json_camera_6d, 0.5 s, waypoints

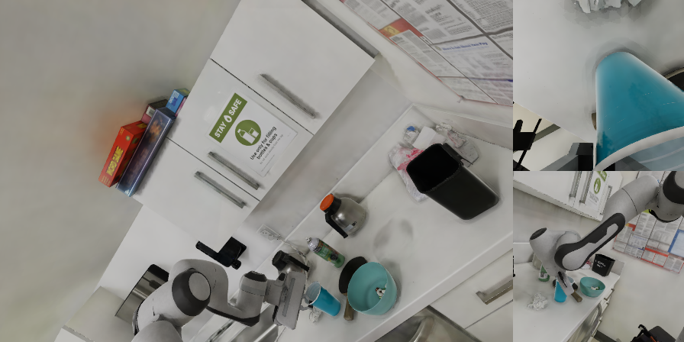R 205 506 941, 92 13 -38, 34 -77 55, 5. Camera 659, -82 -57 -10
{"arm": {"position": [0.205, 0.506, 0.941], "rotation": [0.221, 0.628, 0.746, 0.336, -0.767, 0.546], "gripper": 0.005}}

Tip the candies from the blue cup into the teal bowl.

{"arm": {"position": [0.173, 0.480, 0.936], "rotation": [0.224, 0.631, 0.743, 0.338, -0.765, 0.548], "gripper": 0.058}}
